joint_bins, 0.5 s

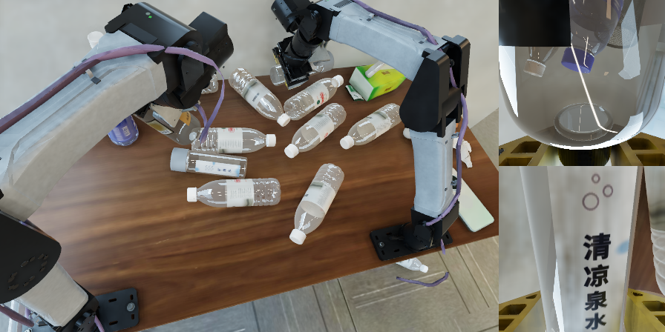R joints 26 130 118 -60 9 102, 474 -165 94, 34 -1 -94, -92 -22 -33, 50. L joints -46 101 102 -85 -57 74, 329 221 272, 64 54 -54, -75 57 -33, 31. Camera -59 136 671, 42 -21 -88, -24 -96 12

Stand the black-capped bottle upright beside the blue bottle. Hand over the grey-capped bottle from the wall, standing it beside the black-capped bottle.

128 128 127 128 128 128 18 128 126 66 142 77 126 0
